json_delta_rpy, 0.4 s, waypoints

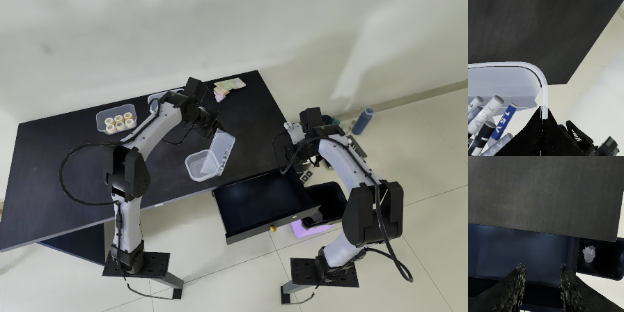R 367 -210 136, 32 22 -92, 44 -90 -6, 31. L 442 42 177, 18 -60 -78, 65 -52 56, 1. Camera -122 -30 900, 53 3 -85, 4 -100 -1

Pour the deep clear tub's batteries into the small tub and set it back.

{"right": {"position": {"x": -0.2, "y": 0.0, "z": -0.1}, "grip": 0.34}, "left": {"position": {"x": 3.0, "y": 9.6, "z": 21.4}, "rotation": {"roll": -11.7, "pitch": -0.6, "yaw": 1.0}, "grip": 0.00}}
